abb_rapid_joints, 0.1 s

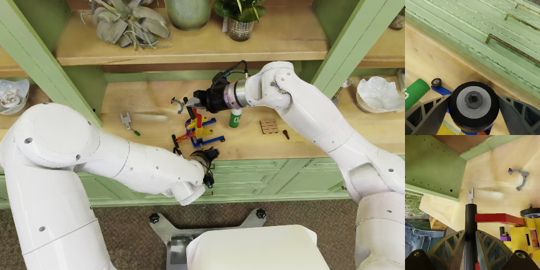R joints -26 -54 32 -88 144 43 -39, 530 73 220, 28 76 -59, 20 -65 -74, 15. L joints -21 -70 56 -121 -3 43 -14, 442 28 35, 60 -24 -77, -27 84 -47, 56. Camera 85 53 809, 50 -2 -87, -5 -100 0
T_ROB_R: MoveAbsJ [-26.5,-54.5,32.2,-87.8,144.2,43.0,-39.0], vmax, fine, tool0;
T_ROB_R: g_MoveTo 14.9;
T_ROB_L: MoveAbsJ [-21.4,-69.7,55.8,-121.2,-2.9,42.7,-13.5], vmax, fine, tool0;
T_ROB_L: g_MoveTo 55.7;

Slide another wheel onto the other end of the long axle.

T_ROB_R: g_MoveTo 0.0;
T_ROB_L: MoveAbsJ [-21.6,-68.8,56.0,-120.0,-3.0,39.4,-13.2], vmax, fine, tool0;
T_ROB_L: g_MoveTo 14.5;
